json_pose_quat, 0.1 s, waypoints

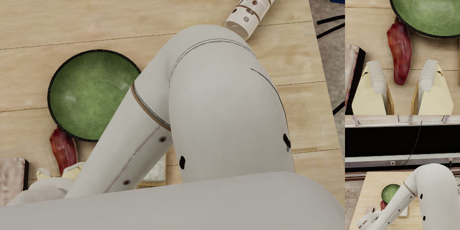R 415 138 71, 57 0 -82, 0 -100 0, 65. Camera 153 -38 1077, 33 -4 -94, -13 -99 0
{"arm": {"position": [0.415, 0.138, 0.071], "rotation": [0.000, 0.953, -0.002, 0.301], "gripper": 0.065}}

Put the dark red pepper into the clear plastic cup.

{"arm": {"position": [0.416, 0.139, 0.068], "rotation": [0.000, 0.954, -0.005, 0.298], "gripper": 0.064}}
